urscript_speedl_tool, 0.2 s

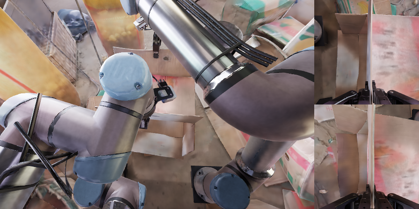R -12 450 467, -11 95 -30, -10 -31 -94, 4. L -41 459 176, 3 98 17, 10 -18 98, 5. Camera 945, -1 91 42, 100 1 0

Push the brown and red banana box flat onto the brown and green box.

speedl(in_tool([-0.015, -0.002, 0.009, 0.00, 0.02, -0.05]), a=5) # right
rq_move(255) # right
speedl(in_tool([-0.001, -0.003, 0.008, 0.00, 0.00, -0.05]), a=5) # left
rq_move(255) # left
